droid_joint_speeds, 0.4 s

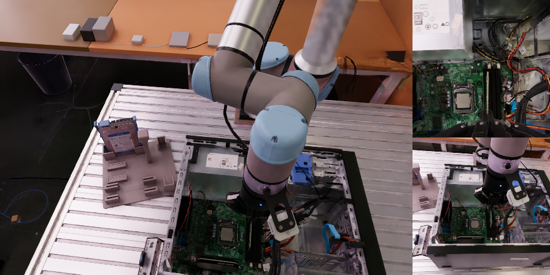R joints 70 -86 117 -121 -90 -17, 483 -38 142, 0 0 -100, 6 100 0, 3. Camera 744 -117 756, -62 -6 -79, -10 100 0

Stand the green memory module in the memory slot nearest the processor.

[0.00, 0.22, 0.17, -0.40, 0.00, -0.03, 1.00]
